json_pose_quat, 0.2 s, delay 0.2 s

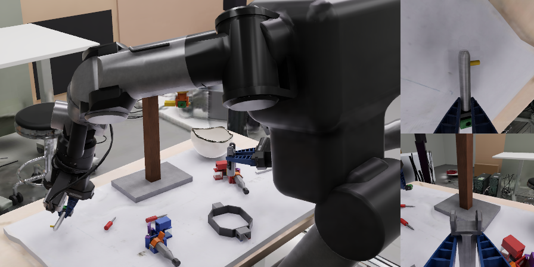R 333 -134 119, 86 48 -17, 49 -87 1, 22. L 516 288 48, 24 12 -96, 75 60 26, 11. Camera -554 884 768, 65 -65 -40, -71 -70 0
{"right": {"position": [0.333, -0.134, 0.119], "rotation": [0.160, -0.740, -0.196, -0.623], "gripper": 0.022}, "left": {"position": [0.516, 0.288, 0.048], "rotation": [0.084, 0.434, 0.891, 0.108], "gripper": 0.011}}

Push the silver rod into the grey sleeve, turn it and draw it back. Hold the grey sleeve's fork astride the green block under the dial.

{"right": {"position": [0.333, -0.132, 0.127], "rotation": [0.164, -0.738, -0.194, -0.626], "gripper": 0.000}, "left": {"rotation": [0.084, 0.433, 0.891, 0.107], "gripper": 0.000}}
